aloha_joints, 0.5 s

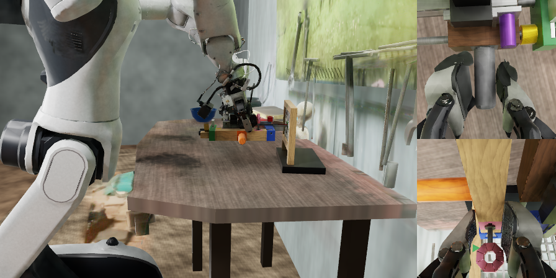R joints 37 -90 -58 -99 -69 -35 11, 440 -73 118, 32 -5 -95, 20 98 2, 26. L joints -10 -63 44 -76 37 -36 19, 414 41 102, -12 -72 -68, -98 21 -5, 21. Camera 214 -1083 336, 10 97 -24, 99 -11 0
[-0.167, -1.107, 0.763, -1.330, 0.639, -0.633, 0.339, 0.17, 0.642, -1.575, -1.007, -1.720, -1.210, -0.618, 0.194, 0.21]

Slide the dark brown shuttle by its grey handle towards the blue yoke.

[-0.158, -1.127, 0.758, -1.290, 0.639, -0.650, 0.351, 0.00, 0.636, -1.575, -1.015, -1.688, -1.232, -0.619, 0.168, 0.00]
